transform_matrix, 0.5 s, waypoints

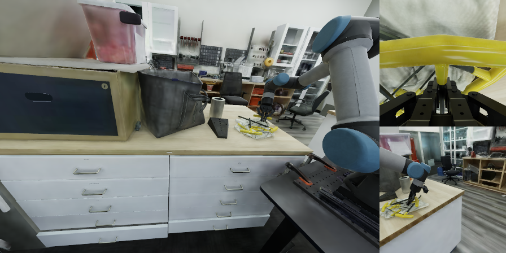R 565 -165 57, -40 39 -83, -70 -71 0, 7. Camera 21 714 386, 79 -41 -45, -42 -90 9
matrix: 0.589 -0.702 -0.400 0.565 -0.581 -0.712 0.394 -0.165 -0.561 0.000 -0.828 0.057; gripper: 0.007

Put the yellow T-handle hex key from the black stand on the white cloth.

matrix: 0.588 -0.702 -0.401 0.562 -0.581 -0.712 0.395 -0.167 -0.562 0.001 -0.827 0.050; gripper: 0.000
